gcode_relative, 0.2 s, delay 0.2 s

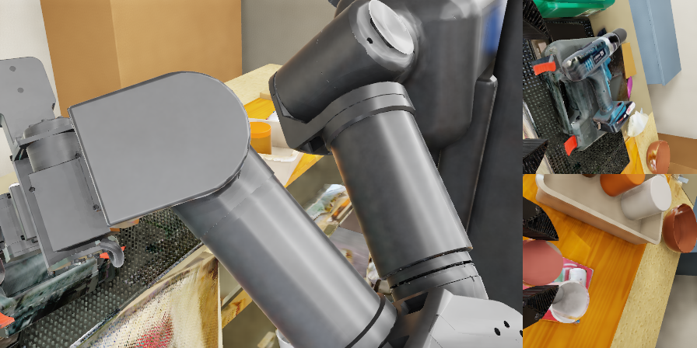R 386 -523 415, 61 33 -72, 47 -88 0, 52. L 266 451 487, 76 -28 -59, -36 -93 -2, 105. Camera -201 722 804, 47 -76 -45, -85 -52 0

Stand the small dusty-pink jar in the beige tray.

T1 G91 G1 X0.2 Y-0.1 Z4.3 A0.0 B0.0 C0.0 S11.1
